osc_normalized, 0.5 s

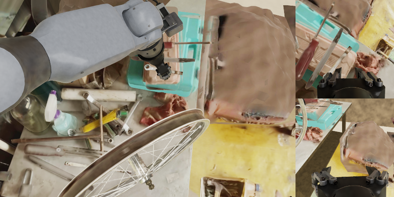R 297 -343 133, 77 19 -61, 26 -97 3, 90. L 627 -10 170, 16 -22 -96, -82 -57 0, 36. Camera 211 -10 911, 40 5 -91, 12 -99 0

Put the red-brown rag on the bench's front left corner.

[0.000, 0.000, 0.000, 0.000, 0.000, 0.000, -1.00, -0.204, -0.085, -0.111, -0.024, 0.069, 0.498, -0.15]
